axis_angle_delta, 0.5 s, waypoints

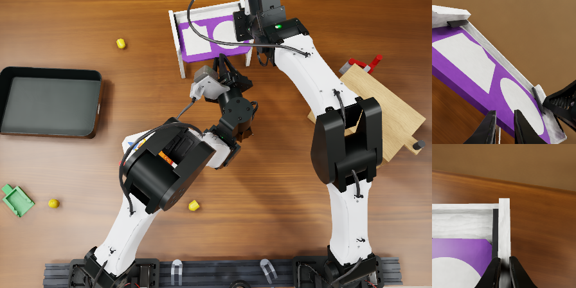R 593 -62 146, 71 15 -69, 20 -98 -1, 10. L 483 6 131, 98 22 2, 14 -68 72, 16. Camera 29 22 903, 30 0 -95, -1 -100 0

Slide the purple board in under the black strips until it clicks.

right position: 0.0 0.1 0.0; rotation: 0.18 0.11 0.98 0.9; gripper: 0.0
left position: 2.6 0.8 -1.8; rotation: 0.64 0.76 -0.13 1.7; gripper: 1.5
